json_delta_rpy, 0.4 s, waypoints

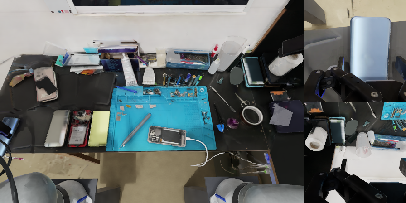R 347 -366 389, 45 -2 -89, 0 100 -3, 87. L 240 621 29, -26 3 -97, 11 99 0, 87. Camera 73 -5 711, 42 0 -91, -1 -100 0

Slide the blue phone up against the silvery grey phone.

{"left": {"position": {"x": 5.7, "y": 1.4, "z": -18.9}, "rotation": {"roll": 0.1, "pitch": 0.0, "yaw": -0.8}, "grip": 1.00}}
